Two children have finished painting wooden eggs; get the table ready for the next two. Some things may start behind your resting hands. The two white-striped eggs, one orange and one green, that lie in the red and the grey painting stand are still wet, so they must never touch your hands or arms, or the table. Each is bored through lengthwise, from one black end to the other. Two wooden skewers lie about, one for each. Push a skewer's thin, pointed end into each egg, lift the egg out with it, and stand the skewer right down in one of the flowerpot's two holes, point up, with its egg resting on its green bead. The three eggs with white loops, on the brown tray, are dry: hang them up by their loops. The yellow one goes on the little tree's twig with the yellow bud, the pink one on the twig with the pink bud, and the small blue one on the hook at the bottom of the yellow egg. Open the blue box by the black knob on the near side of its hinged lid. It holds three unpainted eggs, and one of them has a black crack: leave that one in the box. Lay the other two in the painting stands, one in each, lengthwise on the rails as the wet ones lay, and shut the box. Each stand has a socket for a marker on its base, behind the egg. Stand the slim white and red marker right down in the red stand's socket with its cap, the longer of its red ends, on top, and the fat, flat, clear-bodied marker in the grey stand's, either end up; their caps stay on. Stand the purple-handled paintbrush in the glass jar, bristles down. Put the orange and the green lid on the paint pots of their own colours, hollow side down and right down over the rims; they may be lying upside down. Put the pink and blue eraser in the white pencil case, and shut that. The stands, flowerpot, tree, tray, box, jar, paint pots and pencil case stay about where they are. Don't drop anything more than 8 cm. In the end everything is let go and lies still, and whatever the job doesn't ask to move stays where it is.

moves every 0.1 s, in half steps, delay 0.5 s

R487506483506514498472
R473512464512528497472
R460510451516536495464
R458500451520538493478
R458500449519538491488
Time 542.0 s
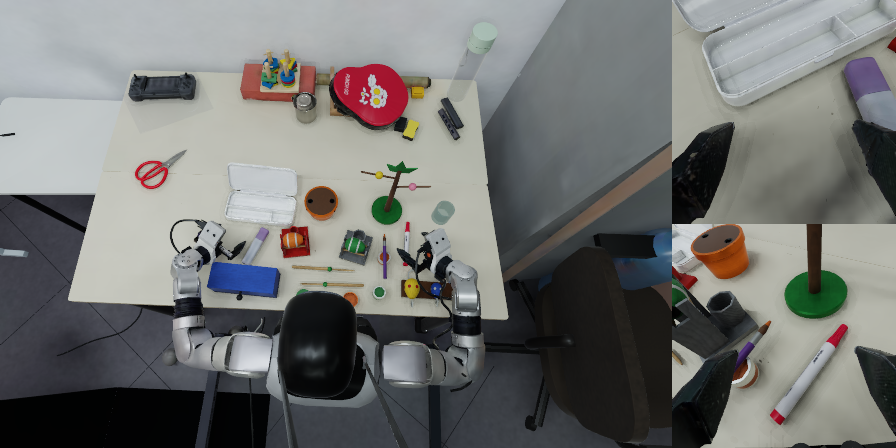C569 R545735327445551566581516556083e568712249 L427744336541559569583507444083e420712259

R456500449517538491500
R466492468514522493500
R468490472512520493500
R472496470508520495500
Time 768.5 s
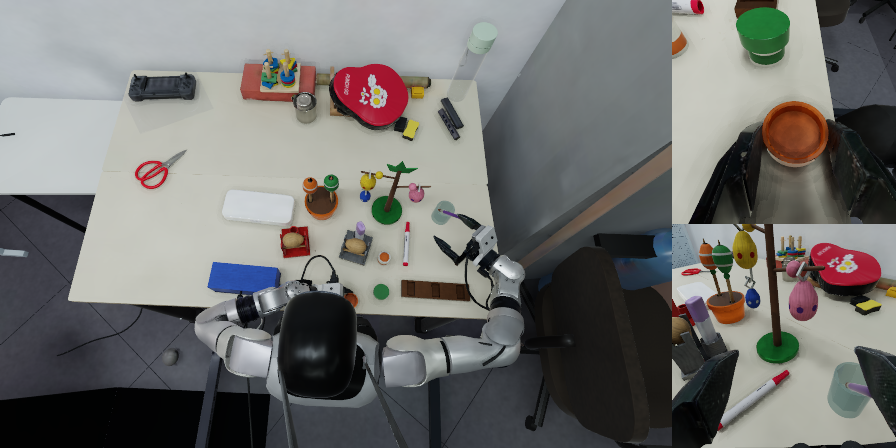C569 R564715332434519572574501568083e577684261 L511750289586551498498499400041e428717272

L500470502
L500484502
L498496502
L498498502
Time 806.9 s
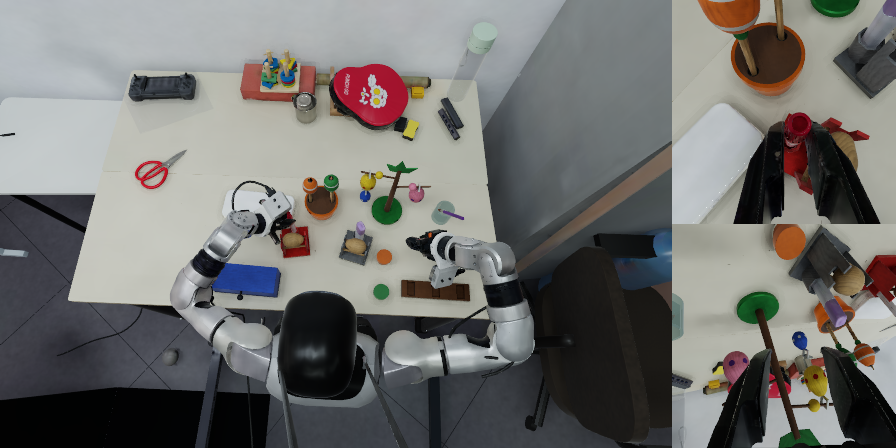C569 R545708322461581544409472471036e575669261 L472721338558571540557500418013e422694283

L498520500
L498518500
L500512502500500502516
L500506502500500502516
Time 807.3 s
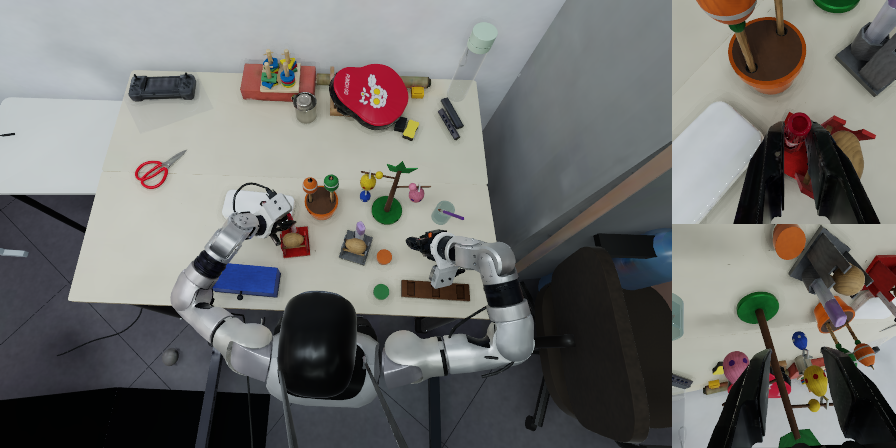C569 R545708322461581544409472471036e575669261 L472724338558571540557500418013e422695283

L500506500498500500513
hold
hold
hold
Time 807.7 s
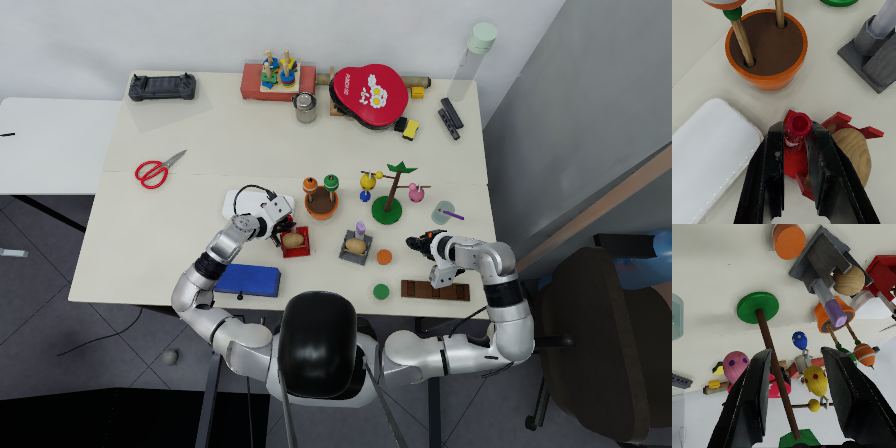C569 R545708322461581544409472471036e575669261 L472726338558571540557500418014e422696282

hold
hold
hold
hold
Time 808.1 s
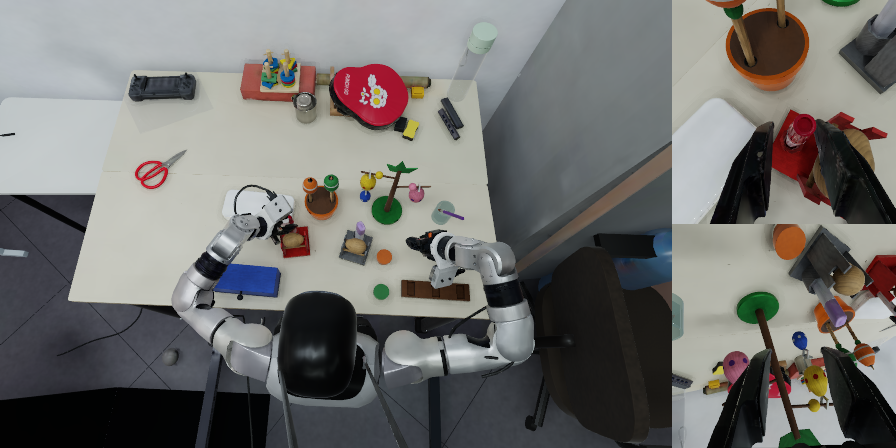C569 R545708322461581544409472471036e575669261 L472726338558571540557500418028e422696282

hold
L489484493
L479466487
L472452480
L474450478
L457464485502496496537
L435478495502490496537
L448488500502492496524
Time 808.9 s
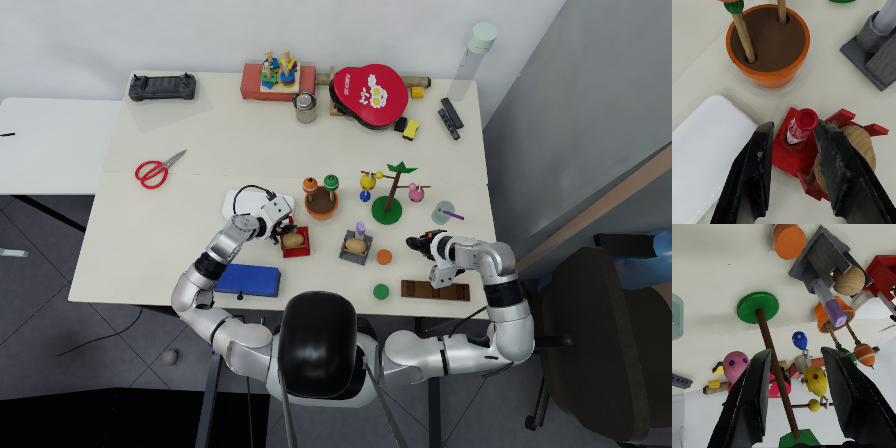C569 R545708322461581544409472471036e575669261 L470726338557572540557500418028e421695282

L446484504504494494523
L434486505504492494518
L428486507504490496510
L432482509506492496500
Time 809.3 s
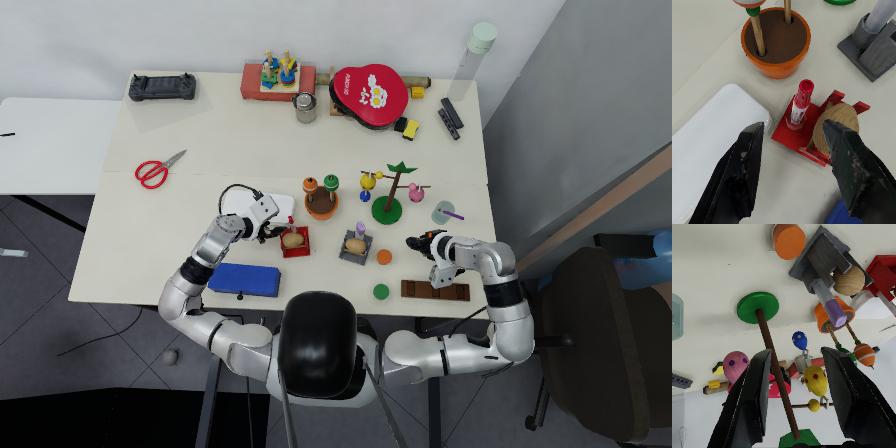C569 R545708322461581544409472471036e575669261 L463720335556572541559500419051e418690277

L432484507506492498500
L430486505506490498500
L456488505504494498500
L462486507506494498500
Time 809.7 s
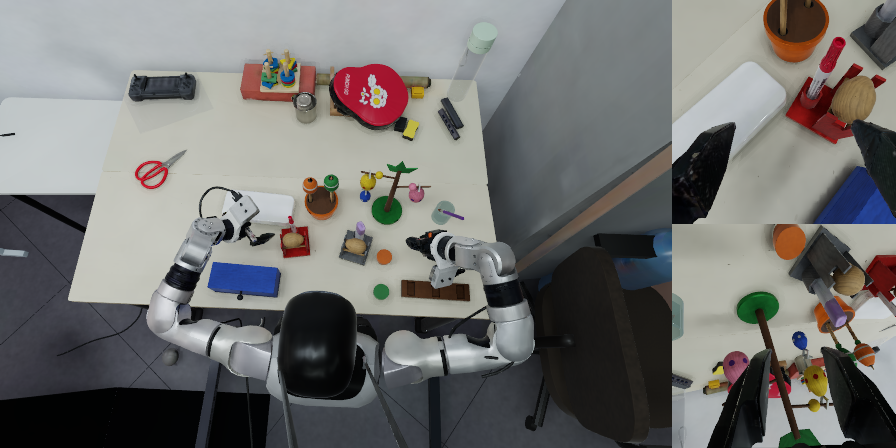C569 R545708322461581544409472471036e575669261 L453718334556570543562498422082e415688271

L464490505504494500500
L462494501504494500500
L466492502504494500500
L472492502504496500500
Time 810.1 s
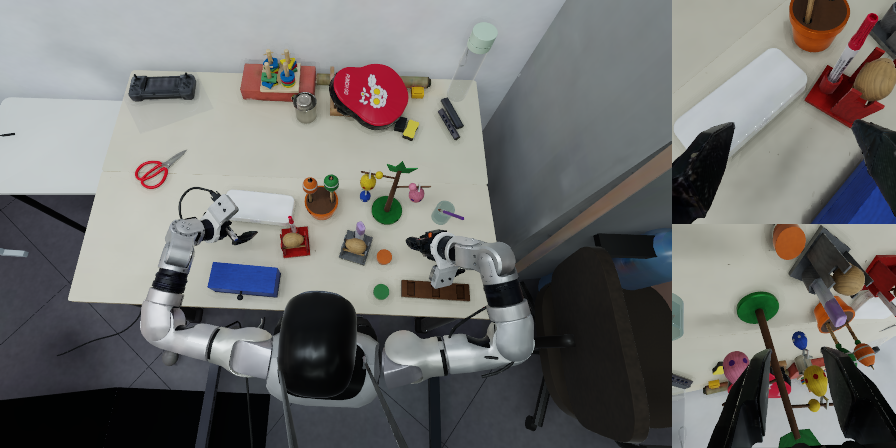C569 R545708322461581544409472471036e575669261 L441717335556568548566498425082e414686268

L476492502
L476494500504496500500
L476494500
L476492502
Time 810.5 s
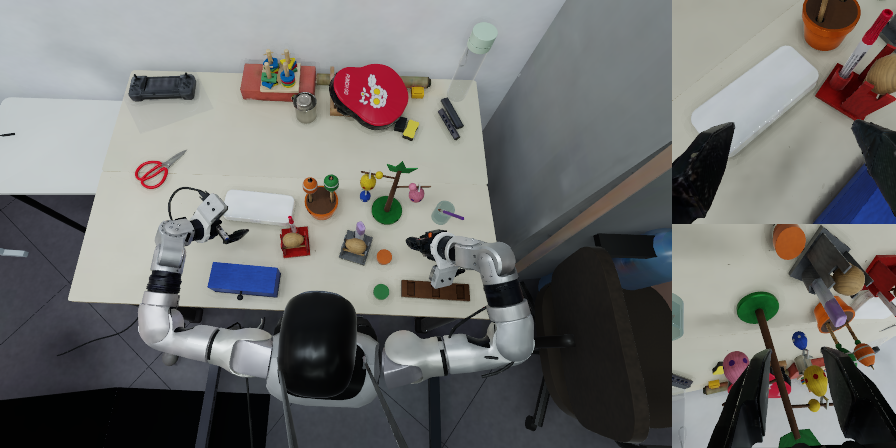C569 R545708322461581544409472471036e575669261 L437716336555567550568499426082e414685267

L482492501
L488496501
L494500498
L496502498
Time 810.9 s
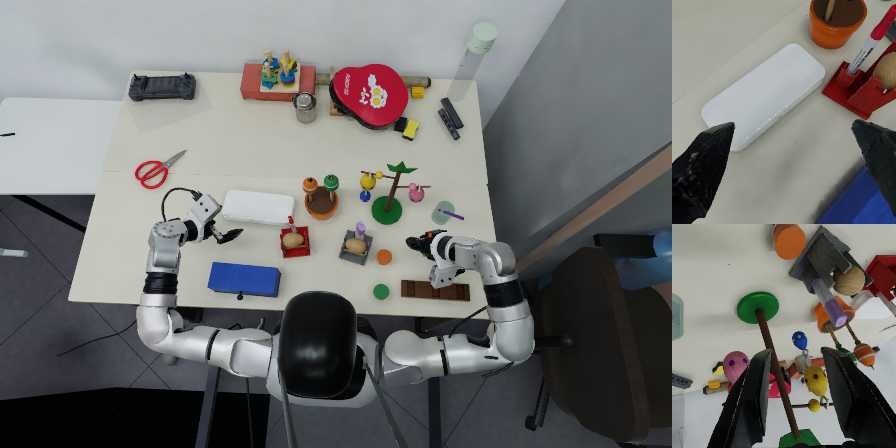C569 R545708322461581544409472471036e575669261 L433716336555566552569500427082e413685266

L496502498
L496500498
L496500498
hold
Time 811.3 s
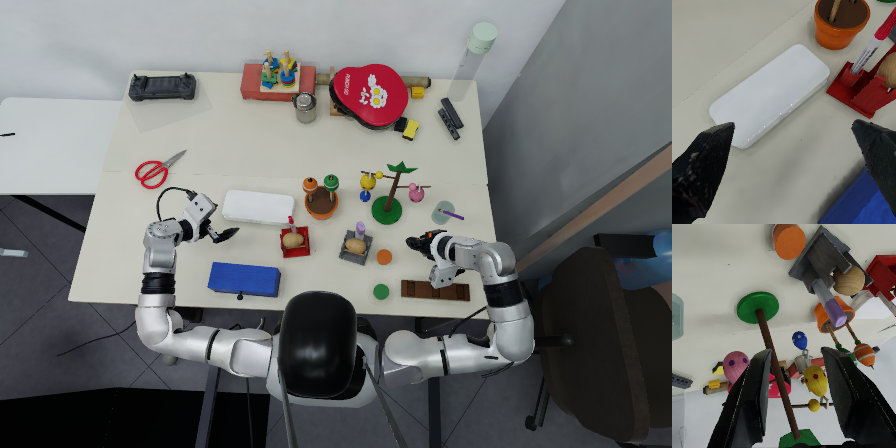C569 R545708322461581544409472471036e575669261 L431715336555565553569501427082e413685266

hold
hold
hold
hold
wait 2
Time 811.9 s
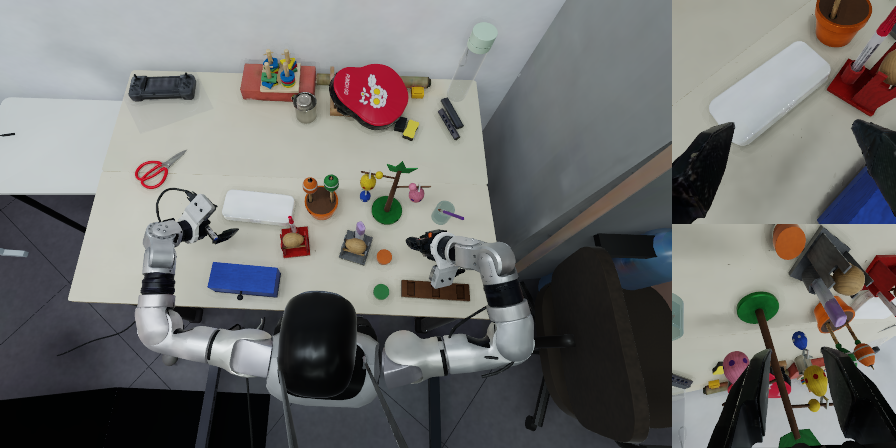C569 R545708322461581544409472471036e575669261 L431715336555565552569500428082e413685266

hold
hold
hold
hold
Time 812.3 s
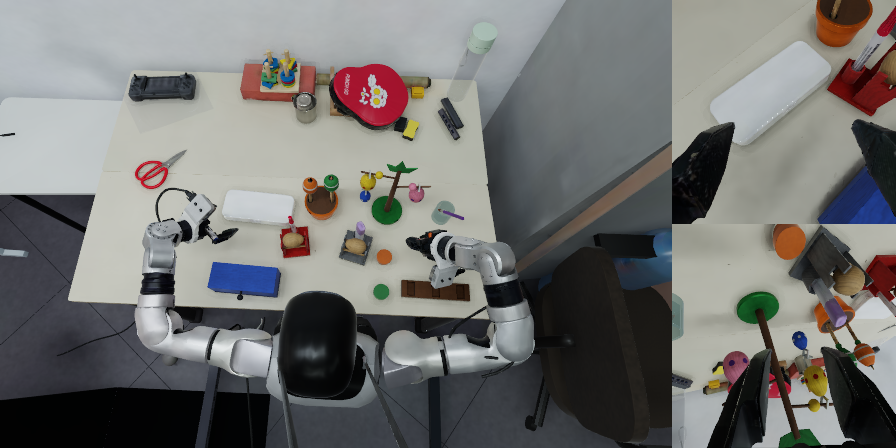C569 R545708322461581544409472471036e575669261 L431715336554565553569501428082e413685266

hold
hold
hold
hold
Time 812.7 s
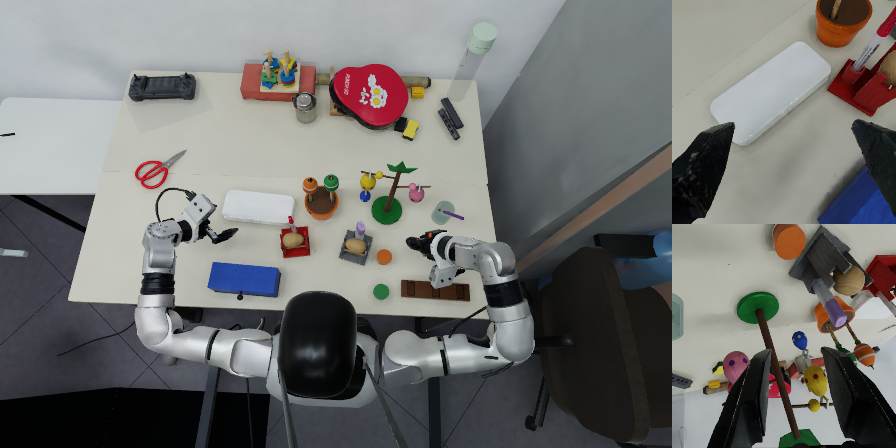C569 R545708322461581544409472471036e575669261 L431715336554565553569501428082e413685266

done
